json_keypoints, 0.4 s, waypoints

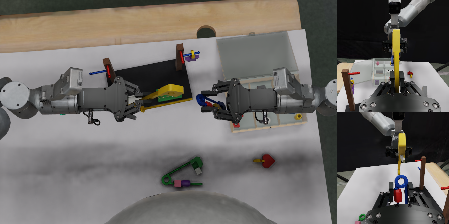R 329 -89 231, 7 100 -1, 99 -7 -8, 26. L 343 38 241, -7 -100 1, -99 7 8, 8. Camera 133 11 1190, 19 -2 -98, -8 -100 0
{"right": {"points": [320.8, -208.4, 232.3, 306.1, -87.1, 232.6, 351.4, -90.2, 228.9]}, "left": {"points": [350.8, 157.9, 240.6, 328.9, 39.1, 242.4, 356.8, 37.2, 240.3]}}

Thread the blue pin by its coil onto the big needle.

{"right": {"points": [325.9, -206.6, 236.5, 324.0, -86.2, 237.0, 343.9, -87.5, 235.6]}, "left": {"points": [350.8, 157.9, 240.6, 332.9, 38.8, 242.1, 352.8, 37.5, 240.6]}}
